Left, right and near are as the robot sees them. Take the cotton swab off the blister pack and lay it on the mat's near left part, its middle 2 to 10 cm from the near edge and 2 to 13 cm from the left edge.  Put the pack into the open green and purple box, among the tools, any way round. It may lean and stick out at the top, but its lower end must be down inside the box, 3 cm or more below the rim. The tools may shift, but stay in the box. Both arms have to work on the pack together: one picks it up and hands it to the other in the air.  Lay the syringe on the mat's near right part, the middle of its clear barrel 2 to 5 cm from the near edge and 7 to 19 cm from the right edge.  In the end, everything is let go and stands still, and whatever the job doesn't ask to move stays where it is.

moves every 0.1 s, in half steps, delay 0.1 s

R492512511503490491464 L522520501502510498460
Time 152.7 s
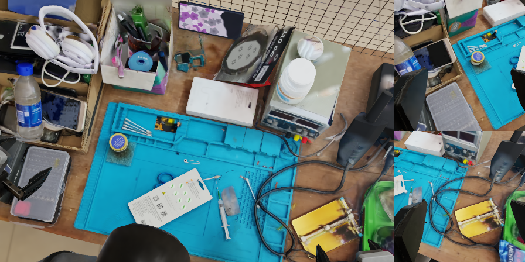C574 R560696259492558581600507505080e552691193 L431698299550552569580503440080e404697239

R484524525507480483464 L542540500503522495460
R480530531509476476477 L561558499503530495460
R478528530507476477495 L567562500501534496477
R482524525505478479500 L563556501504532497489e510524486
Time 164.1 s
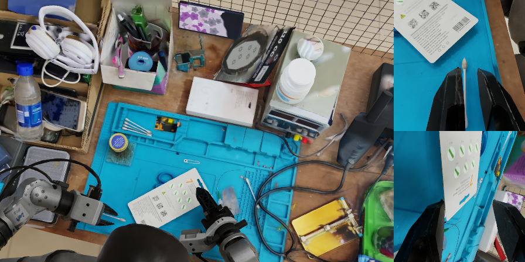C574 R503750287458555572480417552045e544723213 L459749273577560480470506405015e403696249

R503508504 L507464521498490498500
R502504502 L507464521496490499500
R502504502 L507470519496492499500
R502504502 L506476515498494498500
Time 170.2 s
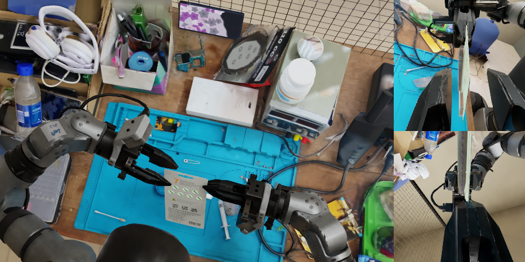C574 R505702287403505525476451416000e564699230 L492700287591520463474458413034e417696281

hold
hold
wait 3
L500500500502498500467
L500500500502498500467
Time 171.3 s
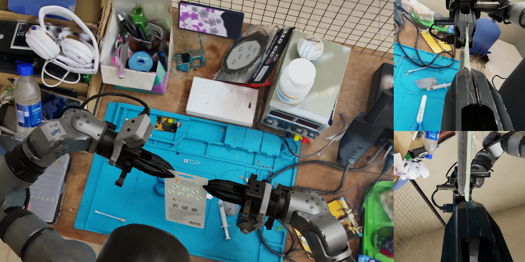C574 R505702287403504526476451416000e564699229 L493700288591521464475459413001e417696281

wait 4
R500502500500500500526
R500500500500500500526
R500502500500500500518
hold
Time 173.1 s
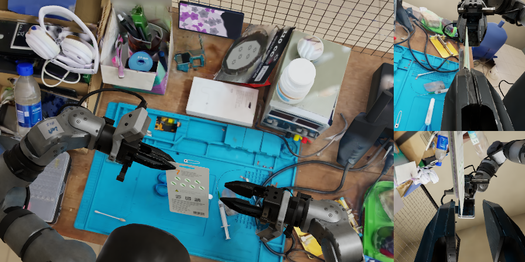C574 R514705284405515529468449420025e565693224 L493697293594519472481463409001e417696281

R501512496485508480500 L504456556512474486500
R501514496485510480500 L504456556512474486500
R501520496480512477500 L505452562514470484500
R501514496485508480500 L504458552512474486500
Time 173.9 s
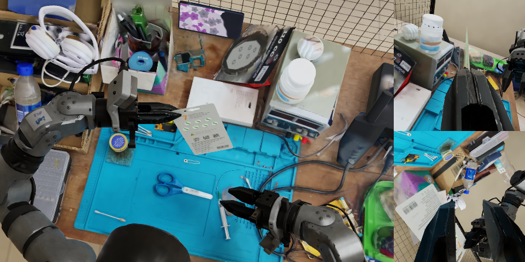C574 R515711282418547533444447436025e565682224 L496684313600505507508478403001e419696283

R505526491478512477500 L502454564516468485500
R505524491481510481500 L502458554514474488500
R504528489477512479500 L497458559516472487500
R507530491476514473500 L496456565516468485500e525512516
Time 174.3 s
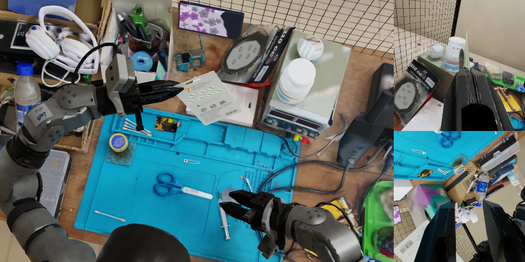C574 R516715281428562533432450446025e565680226 L497678324597496525524484404001e422697286

R502524490479510481500 L496466553514474488500
R504530483475510480500 L487470548511470494500
R506532487474514476500 L480468552512462498500
R506532487471516470500 L481470547506458501500
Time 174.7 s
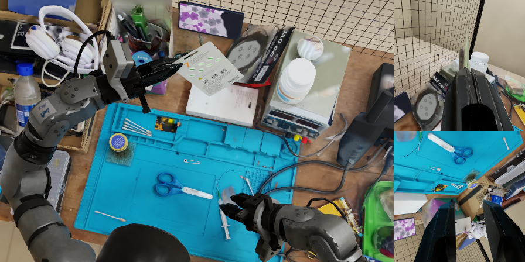C574 R516718280441575530422457454025e565679232 L496674334590491542541488409001e425698288

R509538482467518471500 L480476540503456506500
R507538483465518471500 L479482534498456510500
R507538483465518469500 L480486529496456513500
R508536485467518469500 L476490530496456513500
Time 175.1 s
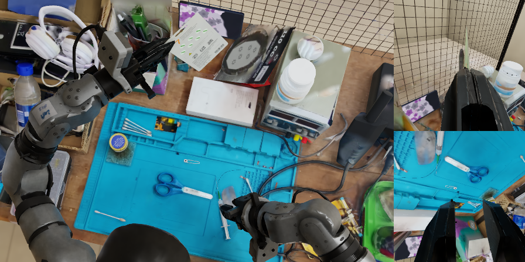C574 R517722279457587523412466466025e564679239 L493671341578494562562491422001e426696289

R510536484467520469500 L478498530494456515500
R508536487469520468500 L474500530494456515500
R506534487469520468500 L474500530494456513500
R506544489473518470500 L471502535492456513500
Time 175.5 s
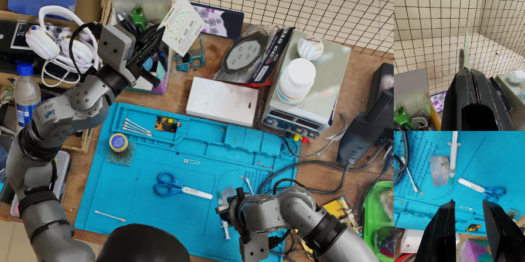C574 R518728277479597509404481480025e561680249 L488669348556502583583495444001e430692292

R504556489476516473500 L471502535492456513500
R501558496485510484500 L474502528494464513500e535490515
R502552500495506491500 L481504519496474511500e528498512
R505542505501504496500 L486498512499482506500
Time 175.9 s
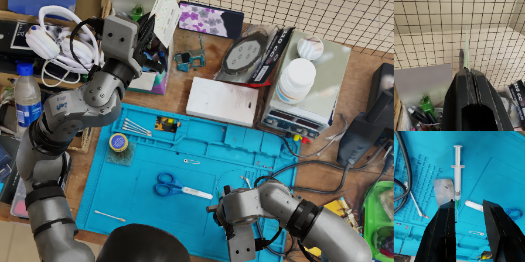C574 R518737275490599499401489488025e558684255 L486671353538510592592499462001e435690294

R501532506 L481488511503484504500
R499526506 L489490508503488504500
R499522504 L491492505503490504500
R500518502 L495494505503492504500
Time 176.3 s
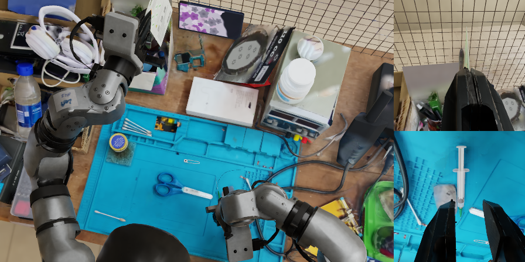C574 R517742275490599500401490488026e558687255 L483670355530511595595500469001e437689295

R500516502 L496494503503492504500
R500516502 L496494503503494504500
R498516502 L496494503503494504500
R500514502 L496494503503494504500
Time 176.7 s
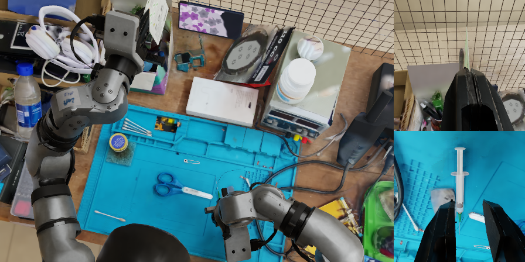C574 R517745275489599500401489489026e558689256 L482670355527512595596501472001e438689295

R501508504 L498492502
R502504502 L498492500
L500494500
L500494500
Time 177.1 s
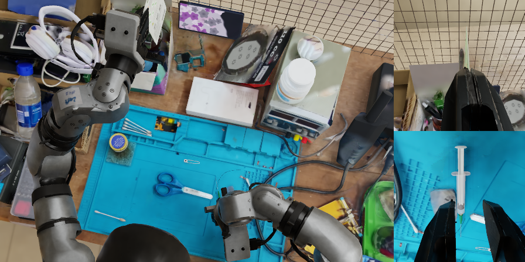C574 R517746276490599500401490489026e557690256 L482670356526512596597502474001e438689295

L500494500
L500494498
L500496500
hold
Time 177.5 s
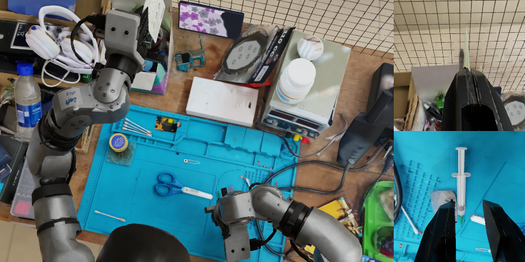C574 R517746275490600500401490489026e557690256 L482669356525511596597503474001e438688295

hold
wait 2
R500506502 L507524507494496501500
R503514504 L515546516488492502500
R502522502 L519564521484488502500
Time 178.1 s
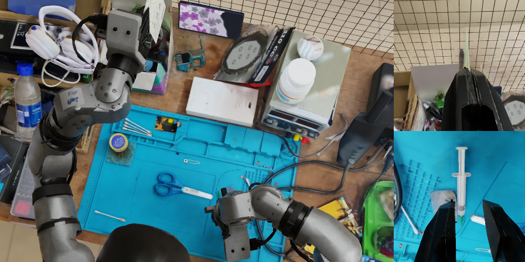C574 R517747276490600500401490489026e557690256 L483671356524512596597503475001e439689295

R506528499 L518570526483486505500
R506534499 L513568522484488504500
R506536501500502500500 L509568519485490506500
R504524501 L506556515490492503500
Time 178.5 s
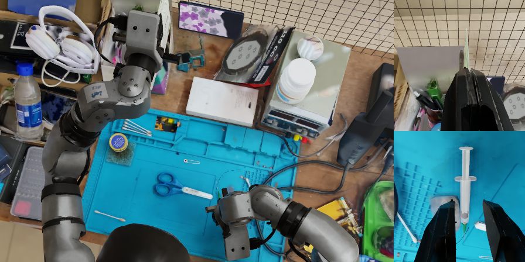C574 R517752276490599500401490490026e557693256 L486684360517523596598503482001e444693296

R504512499 L506552511492494503500
R502504498 L505554509494496503500
R499502496 L505554509494498503500
R499502496 L505556509494500503500
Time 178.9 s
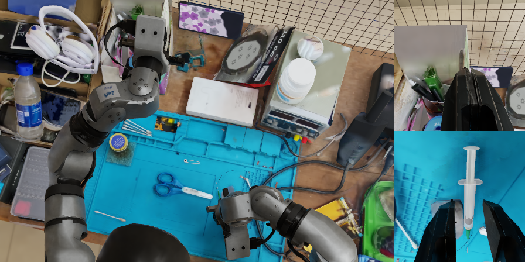C574 R518753277490600501401490490026e557694256 L487694362514528595599505484001e445696296

R499502496 L505560509495500505500
R499502496 L503540506
L503536504
L500534502
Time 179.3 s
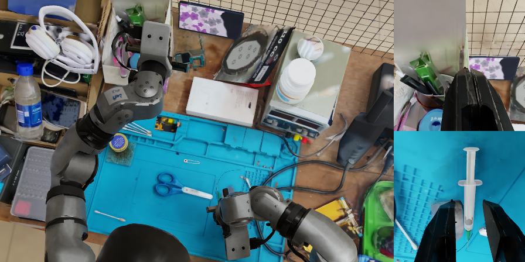C574 R518753277490600501401490490026e557694256 L488702363513530594599506484001e445700295

L500540502
L502522500
L502516500
L502518500
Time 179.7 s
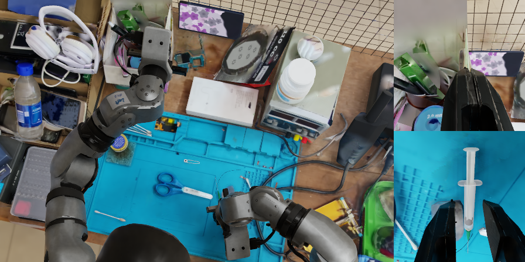C574 R518753276490600501401490490026e557694255 L487707364513531594599506484001e445702294

L502520500e505520495
L502516500
L498512500
L498508500
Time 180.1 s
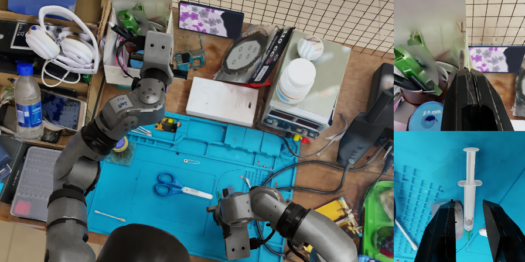C574 R518753276490600501401490490026e557694255 L488711364513531594598507484001e445705293

L498512500
L500510498
L500504498
hold
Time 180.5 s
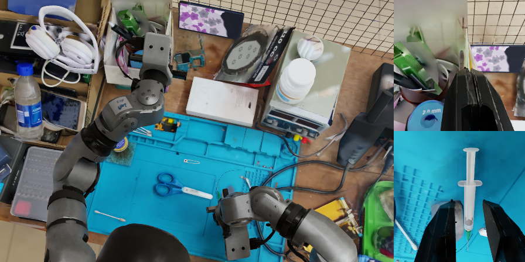C574 R518754276490600501401490490026e557694255 L487712364513531594599506484001e445706293

hold
hold
hold
hold
hold
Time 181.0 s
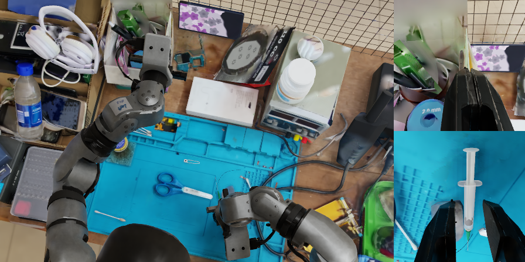C574 R518754276490600501401490490026e557694255 L487712364513531594599506484001e445706293

hold
R500500500498500498475 L500500500498500500522
R500500500498500500475 L500500500498500500522
R500500502500500500488 L500500500498500500516
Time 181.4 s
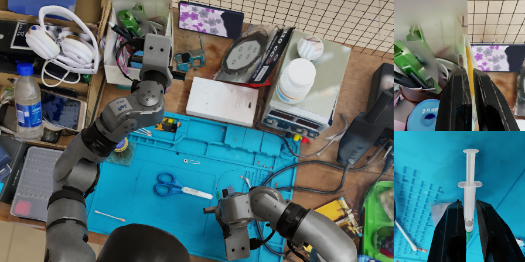C574 R518754276491600501401491490011e557694256 L487712364513531594599507484013e445706293

R500498502500500500492
R500498502500502500492
R502500502500502500492
hold
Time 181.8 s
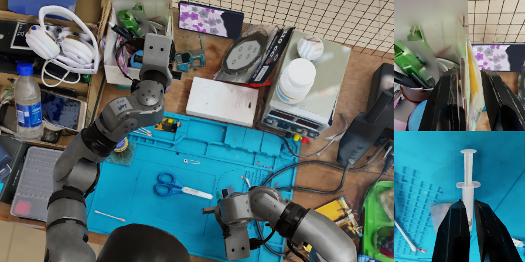C574 R518754276491600501401491489009e557695256 L487712364513531594599507484022e445706293

hold
hold
R499474496500498500492 L499490482
R499450492500494500492 L496480462
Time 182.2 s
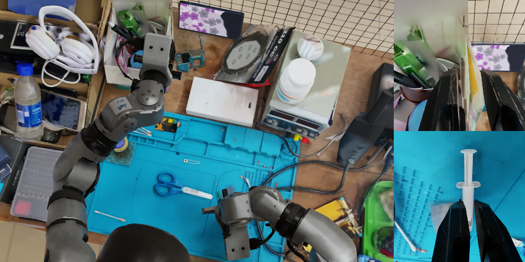C574 R518753276491600500401491490009e557694256 L487712363512531594599507485022e444707293

R493454483500478500492 L493470440
R487472478500464502492 L483468430502502500500
R489488481500468502492 L488476447
R489492481502464502492 L490480461506514497500
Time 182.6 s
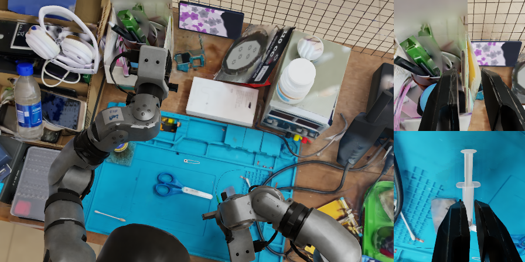C574 R518748273491600498403491479009e557691256 L485707354513530594599507484022e441708291

R488494477504460501492 L489484467509522495500
R488494472504452501492 L484484464513528492500
R488494472504450501492 L490482461515530490500
R488496472504448499492 L488478463516530487500
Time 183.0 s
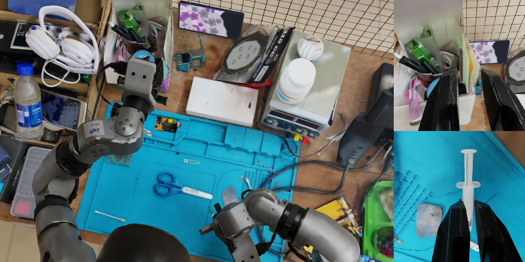C574 R516748268491599495412489454009e557691257 L482705347527524593596505471022e432709287

R488498474506450499492 L487478466517530489500
R493498483504466499492 L489480479513520492500
R498510488504478499492 L492482485511512494500
R499518494502486500492 L492488489507508495500e487510484
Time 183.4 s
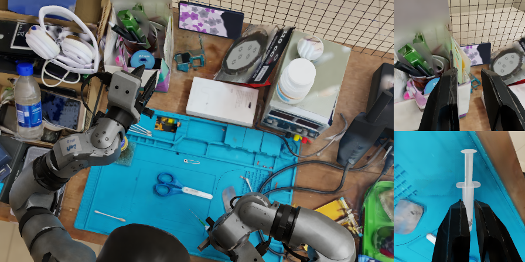C574 R514748264492599494423490437009e555693258 L482702342542516589590502457022e424710282

R497520494502488500492 L489494492506506497500
R497518496502492500492 L489494494506506497500
R500516498502494500492e497522496 L491498495504506499500
R500516498502494500492 L489498496504504499500
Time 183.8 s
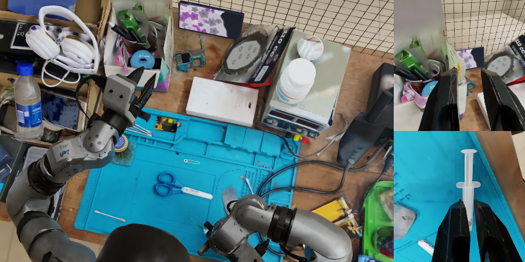C574 R514751263492599493427489433009e555695258 L481700340547513588588501453022e422711280

R498514502504494499492 L489498496504504499500
R499512504504494499492 L489500496
R498508502 L491500497502502500500
R500504502 L492502499
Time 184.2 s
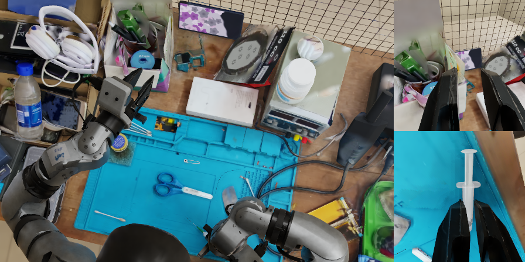C574 R514753263492600494428490431009e555698257 L480700339549511587587501451022e421711278

L492504501
L492504503
R498500502 L494506503
R498500502 L494506503
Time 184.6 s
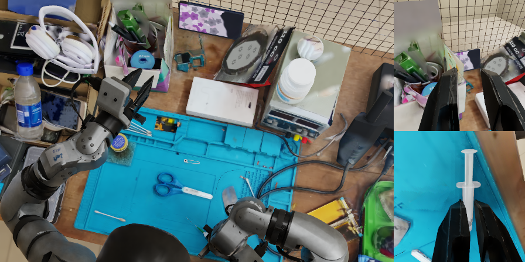C574 R514754263492600494429490430009e554698257 L480699339550510586586501450022e420711278

R498500502 L494506503
L496504501
hold
hold
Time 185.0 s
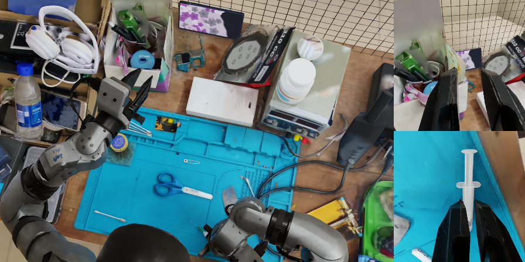C574 R514754263492600495429491430009e554698257 L479700339549511586587502450022e420711277

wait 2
R500500500500500500514
R500498500500500500514
R500500500500500500511
hold
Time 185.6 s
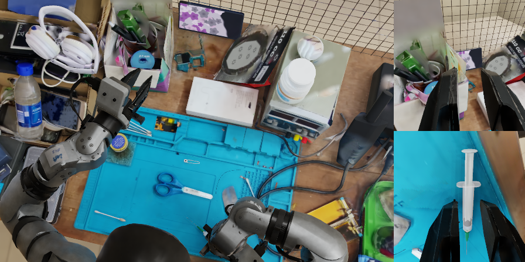C574 R514754263492600495429491430021e554698257 L479700339549511586587502450022e420711277

hold
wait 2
R500478500
R500456500
R507430505
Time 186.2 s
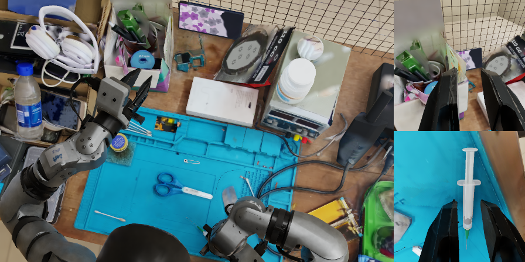C574 R514752263492600495429491430021e555696258 L479700339549511586587502450022e420711277

R513418508
R522410515
R524410514
R516442510
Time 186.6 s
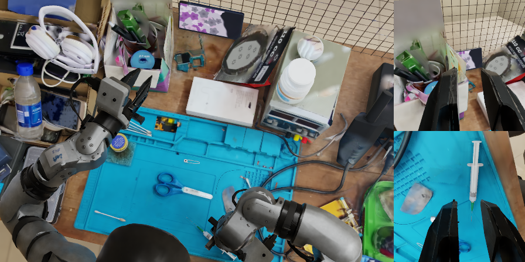C574 R517735267493600496430493429021e556684258 L479700339549511586587502450022e420711277

R505474503
R500494498
R500496502
R500498502
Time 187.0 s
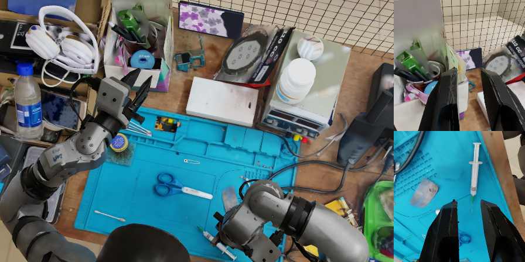C574 R518733267493600494430491429021e557680257 L479700339549511586587502450022e420711277

R500498502
hold
hold
hold
hold
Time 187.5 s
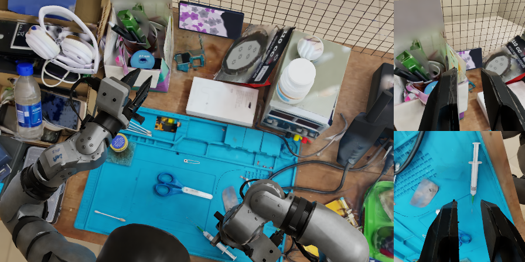C574 R518732267492600494430490430021e557680257 L479700339549511586587502450022e420711277

hold
hold
hold
hold
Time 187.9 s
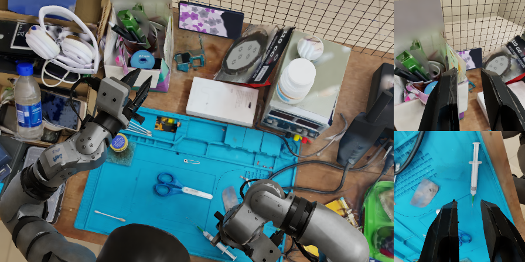C574 R518732267492600494430490430021e557680257 L479700339549511586587502450022e420711277

hold
hold
hold
hold
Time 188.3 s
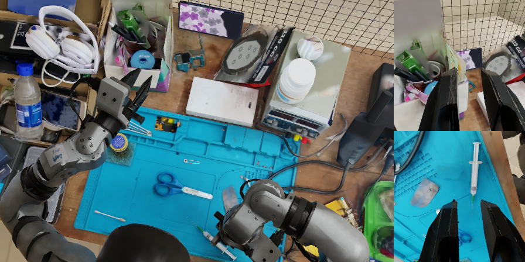C574 R518732267492600494430491430021e557680257 L479700339549511586587502450022e420711277

done
